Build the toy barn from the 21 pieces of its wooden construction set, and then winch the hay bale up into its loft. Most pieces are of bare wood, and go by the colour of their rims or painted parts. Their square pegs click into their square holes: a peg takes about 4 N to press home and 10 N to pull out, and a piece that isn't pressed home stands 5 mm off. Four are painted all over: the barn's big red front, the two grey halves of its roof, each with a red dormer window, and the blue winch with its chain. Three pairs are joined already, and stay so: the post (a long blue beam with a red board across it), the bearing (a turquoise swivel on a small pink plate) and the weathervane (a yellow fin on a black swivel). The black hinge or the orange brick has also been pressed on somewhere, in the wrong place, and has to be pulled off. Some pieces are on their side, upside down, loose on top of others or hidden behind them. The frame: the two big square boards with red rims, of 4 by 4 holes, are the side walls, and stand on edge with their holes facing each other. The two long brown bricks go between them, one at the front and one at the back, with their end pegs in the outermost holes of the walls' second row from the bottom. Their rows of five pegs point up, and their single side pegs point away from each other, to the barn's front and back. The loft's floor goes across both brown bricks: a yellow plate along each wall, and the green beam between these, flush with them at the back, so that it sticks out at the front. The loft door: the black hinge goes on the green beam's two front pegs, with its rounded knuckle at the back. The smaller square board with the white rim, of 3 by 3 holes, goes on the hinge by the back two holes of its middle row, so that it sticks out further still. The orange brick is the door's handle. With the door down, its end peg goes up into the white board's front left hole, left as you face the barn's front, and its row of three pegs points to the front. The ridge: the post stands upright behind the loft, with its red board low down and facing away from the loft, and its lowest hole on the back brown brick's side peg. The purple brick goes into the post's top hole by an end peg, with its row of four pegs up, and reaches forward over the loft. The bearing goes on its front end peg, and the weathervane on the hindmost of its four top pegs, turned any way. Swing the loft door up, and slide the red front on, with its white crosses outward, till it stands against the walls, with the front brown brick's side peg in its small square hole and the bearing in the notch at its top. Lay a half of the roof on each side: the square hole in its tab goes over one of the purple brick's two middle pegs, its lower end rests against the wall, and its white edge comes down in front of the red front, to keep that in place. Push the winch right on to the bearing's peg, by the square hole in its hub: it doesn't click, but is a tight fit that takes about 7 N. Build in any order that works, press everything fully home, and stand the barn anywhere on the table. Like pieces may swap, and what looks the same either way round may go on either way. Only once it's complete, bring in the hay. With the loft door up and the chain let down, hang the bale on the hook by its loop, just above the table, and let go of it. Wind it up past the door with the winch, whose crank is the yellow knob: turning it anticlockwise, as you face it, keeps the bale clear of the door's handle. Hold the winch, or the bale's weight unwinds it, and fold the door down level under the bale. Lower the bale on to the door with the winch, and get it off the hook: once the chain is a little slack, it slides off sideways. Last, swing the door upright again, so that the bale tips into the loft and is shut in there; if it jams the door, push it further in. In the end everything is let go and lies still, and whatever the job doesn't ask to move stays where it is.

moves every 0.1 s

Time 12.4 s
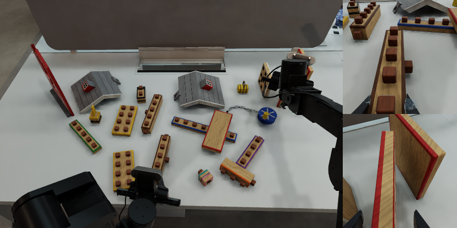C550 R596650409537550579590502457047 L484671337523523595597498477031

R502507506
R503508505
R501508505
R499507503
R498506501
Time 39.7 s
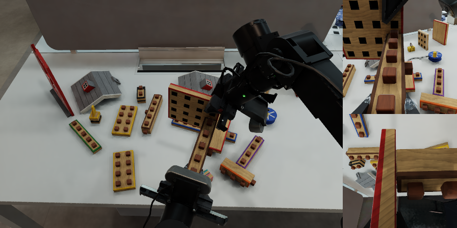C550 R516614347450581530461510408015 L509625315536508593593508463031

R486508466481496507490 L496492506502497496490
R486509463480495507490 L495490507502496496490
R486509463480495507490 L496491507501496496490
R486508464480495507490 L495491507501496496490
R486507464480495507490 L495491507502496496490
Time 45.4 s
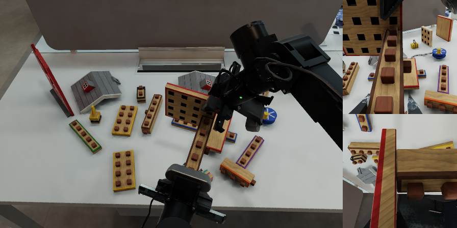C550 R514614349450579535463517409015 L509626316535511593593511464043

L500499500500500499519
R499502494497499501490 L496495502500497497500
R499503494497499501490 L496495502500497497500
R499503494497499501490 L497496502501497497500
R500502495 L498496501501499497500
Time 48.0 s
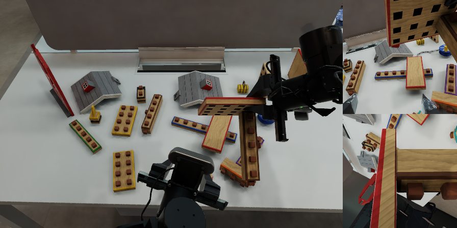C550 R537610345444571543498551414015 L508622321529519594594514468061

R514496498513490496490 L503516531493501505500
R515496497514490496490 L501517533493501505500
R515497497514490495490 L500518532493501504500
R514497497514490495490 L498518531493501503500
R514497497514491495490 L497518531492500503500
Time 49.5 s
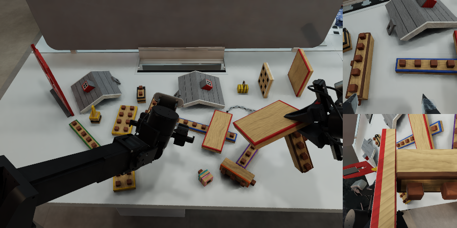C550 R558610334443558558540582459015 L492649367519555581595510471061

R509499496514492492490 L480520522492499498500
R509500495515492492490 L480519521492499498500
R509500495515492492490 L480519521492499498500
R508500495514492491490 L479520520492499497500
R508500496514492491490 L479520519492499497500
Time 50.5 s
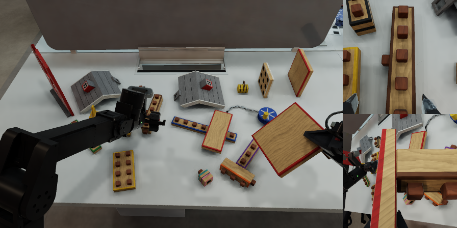C550 R567613326446549568566575499015 L473666384517570570597499478061

R509504491518492486490 L505499499
R509504491519492485490 L503499499
R508504492519492484490 L503499499
R508504492519492483490 L503499499
R507505492518492483490 L502499500
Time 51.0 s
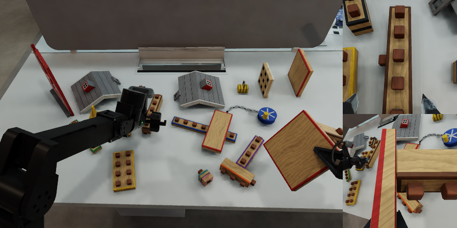C550 R571616320450543575581555522015 L473666384518570569597498477061

R506505492518492483490 L502499500
R506506492518492482490
R505506492518493482490
R503502496512494488490
R502501498511495489490
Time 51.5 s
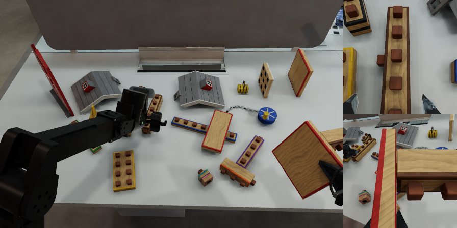C550 R573620315453539580588529537015 L474666384518570569597498476061

R502503497511495489490
R503503496511496489490
R502500499508496492490
R501500499507496493490
R501502498508496492490
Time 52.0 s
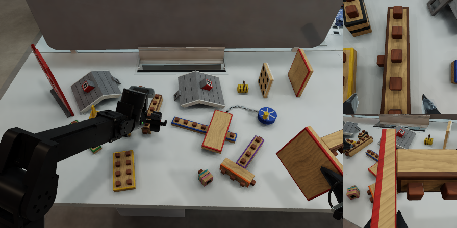C550 R575622313456536582590514542015 L474666384518570569597498476061

R502503498508496491490
R502502498509496490490
R501500499507497493490
R499498500505497496490
R499497502503498498490
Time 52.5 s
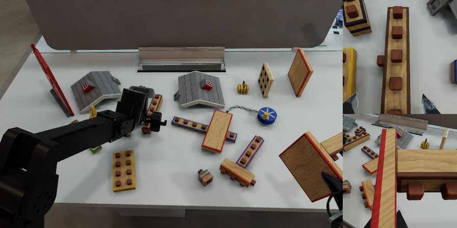C550 R575624312457534584589502545015 L474666384518570569597498476061

R500497502502498499490
R500498502
R500498502
R500497501
R500498501
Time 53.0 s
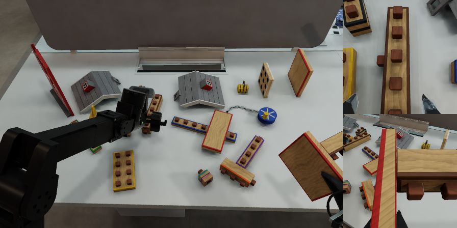C550 R575624312456534583589502546015 L474666384518570569597498476061

R500498501
hold
hold
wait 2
L502507507501501499500
L504512512
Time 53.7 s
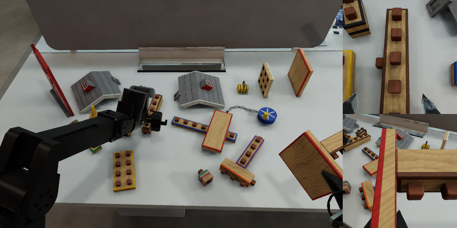C550 R575623312456533583589501546015 L475667385519569570597498476061

L505515514
L503509509
L502506508
L502506508
L502508508
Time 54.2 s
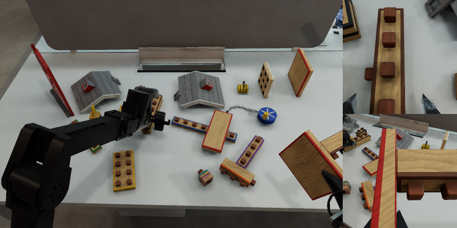C550 R575623312456533583589501546015 L477671389520569569597498475061

L501507507
L501506507
L501505507
L501506507
L500505505
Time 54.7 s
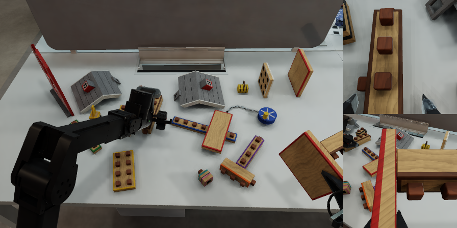C550 R575623312456533583589501546015 L478674392520569569597498475061

L499503503
L499501502
L499501502
L498501501
L499501501
hold
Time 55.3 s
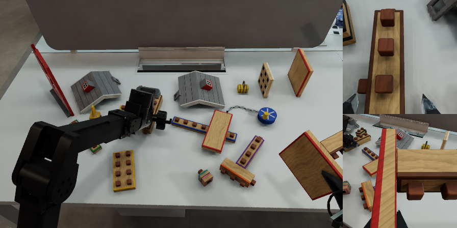C550 R575623312456533583589501546015 L478674392520569570597498475061

hold
L499501500500501500460
L499501500500501500460
L499501500500500500460
L500501499500500500470
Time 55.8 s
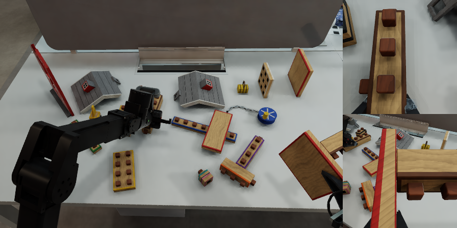C550 R575623312456533583589501546015 L478674393520569570597498474031

L500501499500500500470
L500501499500500500470
hold
hold
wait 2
R500489504496501504490 L496495498499499500490
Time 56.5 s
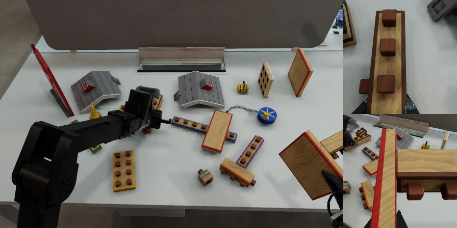C550 R575622312456533583589502546015 L478674393520568570597498474031

R500477509492502508490 L491488498499498500490
R499470513487504512490 L489481496499497500490
R498472515484506515490 L489474496500497499490
R497473515482508516490 L487470492500496496490
R496472515482509515490 L483469487499494495490
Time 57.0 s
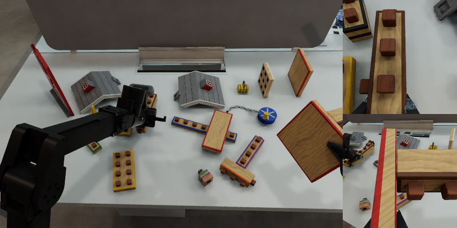C550 R573606320452538579587527540015 L472667388518571568598495478031

R495473516482510515490 L479475482498493494490
R494474516482510515490 L477479479498492494490
R498488509488508509490 L486486488499495495490
R498488509488508509490 L487487488499495495490
R495482513485509511490 L484486481498494494490
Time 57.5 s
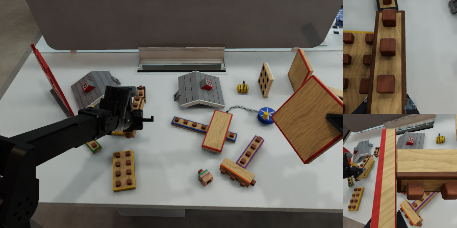C550 R570594327451544575583551524015 L464662379517574565599488488031

R491475516484510513490 L479484476498492493490
R490477515483512513490 L478485476498491493490
R489480514483513513490 L480489475498491493490
R488481514483513513490 L482491473497492493490
R487484514483514512490 L483492472498492493490
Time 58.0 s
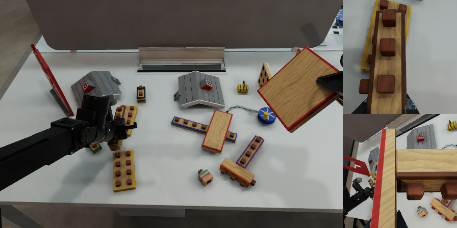C550 R562580335450550571571571501015 L453659365515576563598478503031

R486487513483514512490 L483493472498492493490
R486496513483515511490 L491495472500493495490
R487503514482515511490 L498497471501494496490
R487514515481515509490 L514497479506497499490
R487522515481515508490 L526496488511501502490
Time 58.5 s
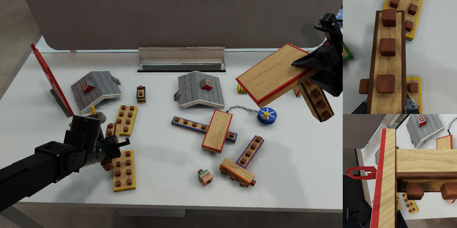C550 R552579341451558565554579471015 L453660350514576563596474510031

R485527515482515507490 L534493495514503504490
R484528515483515506490 L533491497514503504490
R483528514484516505490 L531489497515502503490
R482529514484516505490 L530488495515502502490
R491519510490512502490 L519488499511501500490
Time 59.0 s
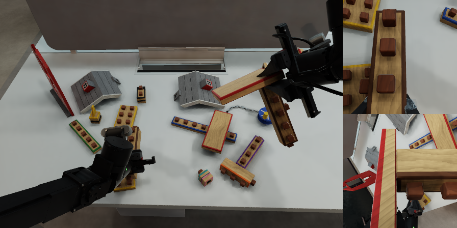C550 R541592347453569556538572442015 L469660344516566574598480497031

R491519509490512501490 L518488498511500499490
R486523509489514501490 L521488493512500500490
R488521507491512500490 L519489493510501500490
R487521505491513500490 L517487494510501498490
R485523506490515500490 L518486491512500498490
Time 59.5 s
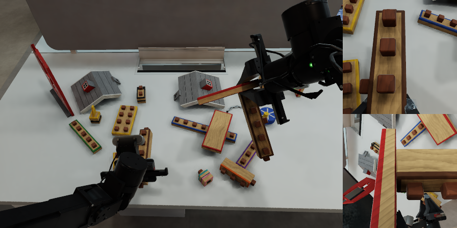C550 R532601349458575551525563427015 L477659339518556581598481491031

R487522506491514499490 L518488491510500498490
R486523504491514499490 L517487491510500497490
R484524503491516499490 L515486489511500496490
R485522502492514499490 L514487488510500497490
R485523501493515498490 L514485490510500496490
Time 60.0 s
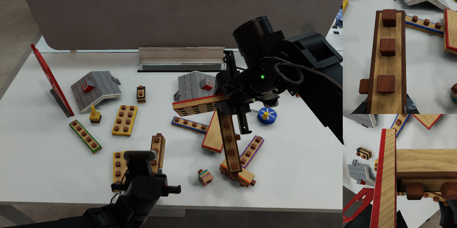C550 R520612349463582544510551415015 L486657331524546585597481483031

R486523500494515497490 L512484491509499495490
R487522500494514496490 L510485492508499495490
R493517500496512497490 L507487495507499496490
R497512500497511497490 L506488500506499497490
R500509500499510496490 L505487503505498497490
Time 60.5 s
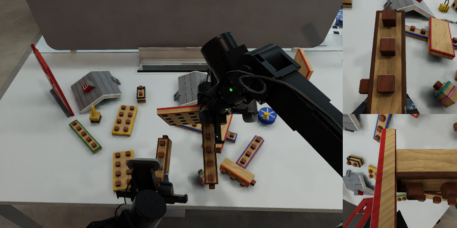C550 R512620348469585541498543410015 L490653327527539588596478480031

R500510500499508496490 L504487504505499497490
R501508500499507496490 L504488504504499497490
R503508501499507496490 L504489504504499497490
R503507500500506495490 L504490503504499498490
R503506500500506496490 L504490504504499498490
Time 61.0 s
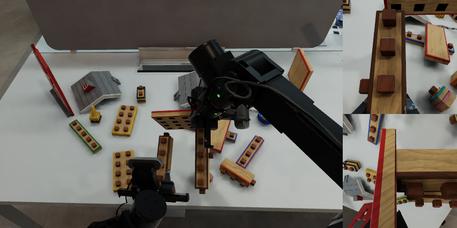C550 R508623347471587540493540409015 L491651328528535589595477479031

R503506500500506496490 L504490504503499498490
R505505501500505496490 L503491504503499498490
R506503502501504495490 L502491503503499498490
R508501502502504496490 L502492503503499498490
R509501501502503496490 L501493503502498499490
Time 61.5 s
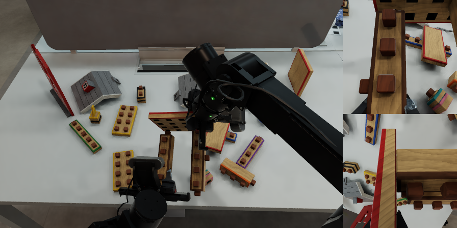C550 R507625347472587540491539408015 L492650328528534590595477479031

R509500501501503496490 L501494503
R509498501502503496490 L500494503
R508499500501502497490 L500496502
R505500499 L501497501
R503500499 L501497501
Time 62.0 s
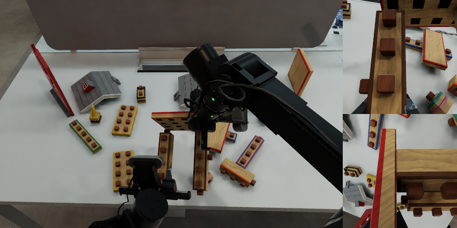C550 R509625347475588541490540409015 L492649329527533591595477480031

R502500500
hold
hold
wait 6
L501498501500501499490
L502495501500501498490
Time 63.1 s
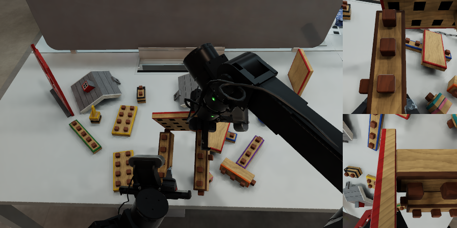C550 R509624347476588541490540409015 L492649329527532591595476480031

L503496500
L503497500
hold
hold
hold
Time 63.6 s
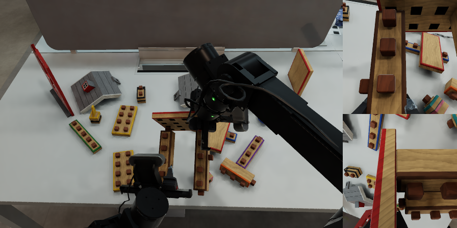C550 R509624347476588541490540409015 L493648329528532591595475479031

hold
hold
hold
hold
hold
L498500501
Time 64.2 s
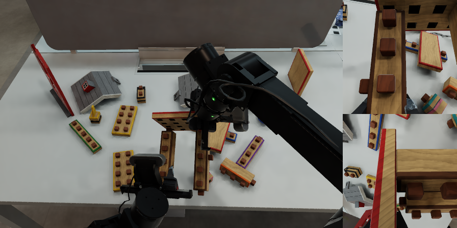C550 R509624347476588541490540409015 L493648329529532590594475479031

L497500501
L498500501
hold
L499502499
L499502499
L499502499
hold
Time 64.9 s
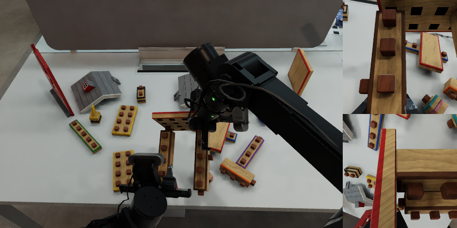C550 R509624347476588541490540409015 L492648329529532590594475479031

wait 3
L500499502
L500498504
L501497505
L502497505
R500501499 L501497505500500499490
R500502498 L500497505
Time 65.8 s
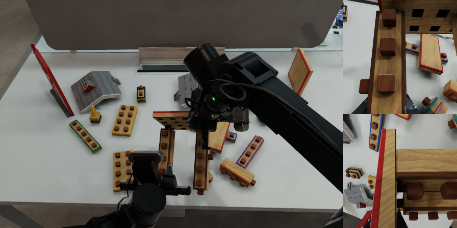C550 R509625348476588542489541409015 L492647330529532590594474479031

R499502498 L500498504
R500500497 L501497503
R499499497 L501497503
R499499496 L500497503
R500499496 L500498503
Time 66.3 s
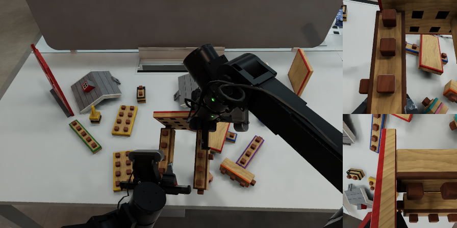C550 R510625348477587543489541410015 L492647331530532590594474478031

R500499497 L500498502
R499500497 L500498502
R499501497 L499498502
R499501497 L499498501
R499501497 L499499501
R499501497
R499502497
R499501497
R499501497
R499501497
R499501497
R499501497
R498501498
R498501498
R498501498
R498501498
R498501498
R498501498
R499501498
R499500499 L500502496
R499500500 L499503492
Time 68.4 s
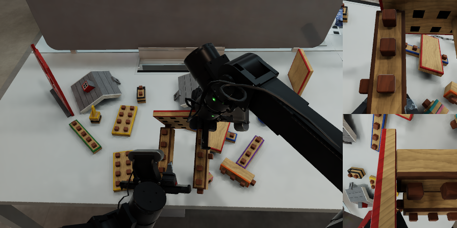C550 R509624348476587543489541410015 L492647331529532590594474479031

L500504492
R500500503 L502503494
R501500504 L503502496
R502500504 L503502499
R502501504 L503501502
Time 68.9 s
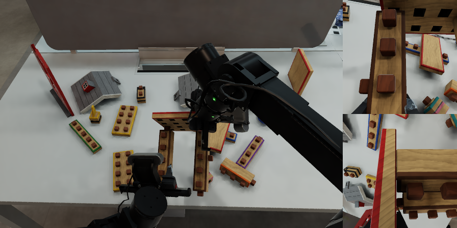C550 R509624347476588541490540409015 L492648330528531591594474480031

R502501504 L503499503
R502500503 L504499504
R503501501 L504499503
R502502500 L504499502
R502502499 L504499501
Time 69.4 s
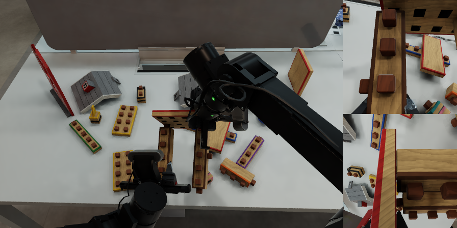C550 R509624348476587543489542410015 L492647331528532591594474480031

R502501498 L504499500
R501500498 L504499499
R501499498 L504498500
R501499498 L504498500
R501499498 L504498499
L503498499
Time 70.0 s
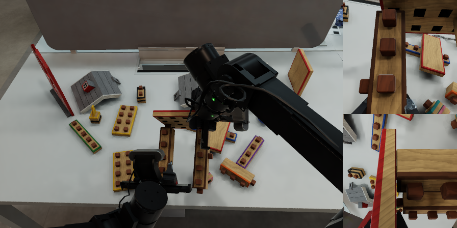C550 R509624348477587543489542410015 L492647332528532590594474480031

L502499499
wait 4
R499500500 L500501495
L500503492
R499499502 L498504492
R499498506 L498502495
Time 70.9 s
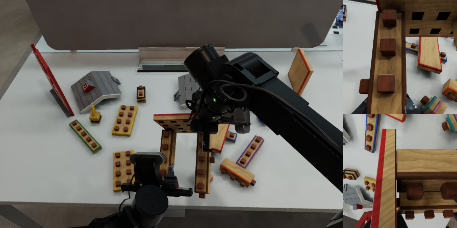C550 R510625346477589540490539408015 L493647330529532590594474479031

R499498507503501500490 L500501496
R499498507503502500490 L500501499
R500498508503502500490 L499500502
R500498508503502500490 L500500503
R501499506503502500490 L501500503
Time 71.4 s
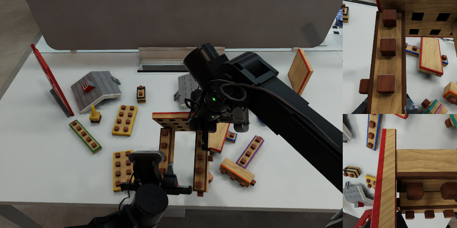C550 R509624347476588541490540409015 L493647331528531591594474480031

R502501504501501499490 L502500502
R503501502 L503500501
R503501501 L503500500
R502502500 L503501499
R502502500 L502501499
R502502500 L502501499
